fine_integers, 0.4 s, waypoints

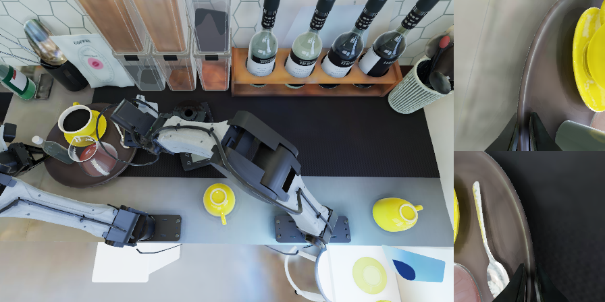R 263 274 37, 29 56 -77, 14 -83 -55, 9. L 205 532 39, 51 -41 -75, 22 -79 58, 10. Camera -10 -4 693, 33 1 -95, 1 -100 -1
26275,27443,3711,-25076,-636,-4335,928,20547,53221,3884,24740,4935,6029,981

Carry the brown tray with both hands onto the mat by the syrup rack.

26663,27420,6506,-24846,-954,-5032,0,20790,53322,6276,24750,4443,6715,0
